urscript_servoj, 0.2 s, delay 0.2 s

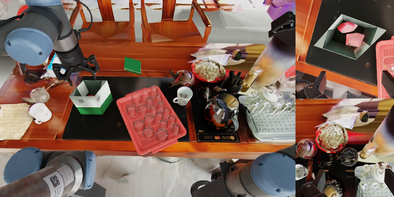R joints -71 -55 -112 -76 82 16, 385 -434 416, 47 1 -88, 0 -100 -1, 87. L joints -88 -63 -120 -86 90 -20, 305 260 260, 1 0 -100, 35 -94 0, 84. Camera -113 -4 753, 57 2 -82, 3 -100 -1
servoj([-1.2421, -0.9645, -1.9496, -1.3192, 1.4320, 0.2814]) # right
rq_move(1) # right
servoj([-1.5381, -1.1045, -2.0955, -1.5035, 1.5764, -0.3464]) # left
rq_move(12) # left

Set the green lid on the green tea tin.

servoj([-1.0710, -1.0649, -2.0076, -1.2193, 1.4104, 0.3526]) # right
servoj([-1.5588, -1.2901, -1.8087, -1.6317, 1.5526, -0.4041]) # left
rq_move(11) # left
